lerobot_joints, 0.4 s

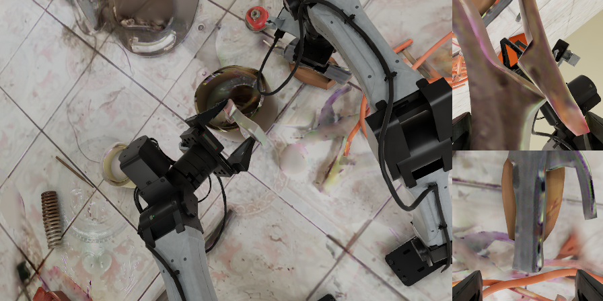R joints -10 122 116 -80 -3 -34, 423 -226 147, 8 4 -100, 42 -91 0, 66. L joints -6 90 74 -29 55 -99, 373 -13 263, 31 -86 -41, 80 1 60, 81. Camera 118 -82 868, 34 17 -92, -53 -77 -34
{"right_j1.pos": -9.6, "right_j2.pos": 122.2, "right_j3.pos": 116.2, "right_j4.pos": -80.0, "right_j5.pos": -3.1, "right_j6.pos": -34.0, "right_grip.pos": 67, "left_j1.pos": -6.0, "left_j2.pos": 89.7, "left_j3.pos": 73.8, "left_j4.pos": -29.5, "left_j5.pos": 55.2, "left_j6.pos": -99.2, "left_grip.pos": 83}

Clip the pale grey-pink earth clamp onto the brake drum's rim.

{"right_j1.pos": -9.6, "right_j2.pos": 122.2, "right_j3.pos": 116.2, "right_j4.pos": -80.0, "right_j5.pos": -3.1, "right_j6.pos": -34.0, "right_grip.pos": 67, "left_j1.pos": -5.5, "left_j2.pos": 89.0, "left_j3.pos": 67.9, "left_j4.pos": -14.1, "left_j5.pos": 61.9, "left_j6.pos": -104.1, "left_grip.pos": 41}
